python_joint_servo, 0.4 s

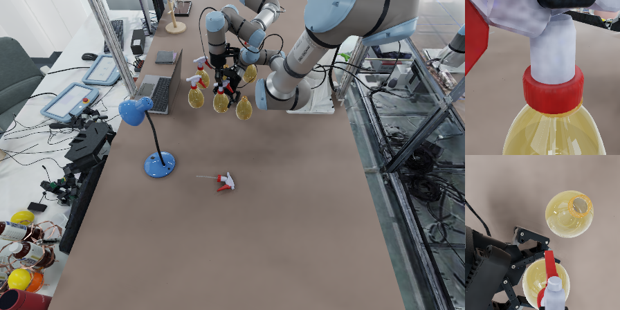R joints 32 -23 74 -100 113 250, 470 99 176, -3 3 -100, 6 100 3, 17. L joints -18 -156 -57 -58 -63 -143, 476 98 29, 43 73 -53, 86 -51 0, 88. Camera 368 1117 1009, 3 -58 -82, -100 -3 -1
right.servo_j([0.550, -0.396, 1.287, -1.741, 1.978, 4.367])
right.gripper.move(0.017)
left.servo_j([-0.316, -2.719, -1.002, -1.008, -1.101, -2.491])
left.gripper.move(0.088)

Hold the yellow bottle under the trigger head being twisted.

right.servo_j([0.555, -0.398, 1.288, -1.739, 1.984, 4.364])
right.gripper.move(0.000)
